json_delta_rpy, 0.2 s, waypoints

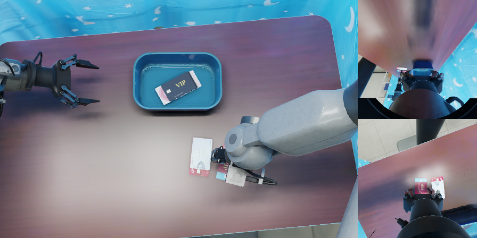R 279 -142 13, -1 0 -100, 30 96 0, 68. L 493 193 123, 0 -79 -62, 100 0 0, 88. Camera 152 7 1222, 21 -1 -98, -7 -100 0

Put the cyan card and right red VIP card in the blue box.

{"right": {"position": {"x": 1.9, "y": 0.6, "z": -4.1}, "rotation": {"roll": 0.0, "pitch": -0.2, "yaw": -0.1}, "grip": 0.77}, "left": {"position": {"x": -0.1, "y": 0.2, "z": -0.3}, "grip": 1.00}}
